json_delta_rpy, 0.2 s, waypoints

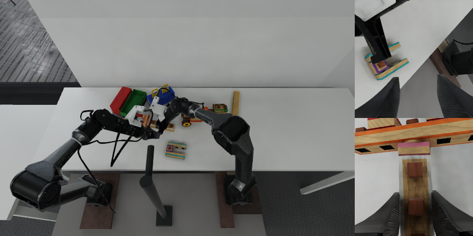R 308 48 91, 13 45 -88, 97 -23 2, 31. L 182 58 210, 7 -76 -64, -50 -59 64, 38. Camera -175 -37 889, 54 0 -84, 0 -100 0

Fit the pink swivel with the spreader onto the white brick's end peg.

{"right": {"position": {"x": -10.3, "y": 0.9, "z": -17.5}, "rotation": {"roll": -0.3, "pitch": -0.8, "yaw": 1.6}, "grip": 0.00}, "left": {"position": {"x": 0.0, "y": 0.0, "z": -0.1}, "rotation": {"roll": -0.2, "pitch": -0.2, "yaw": -0.3}, "grip": 0.41}}
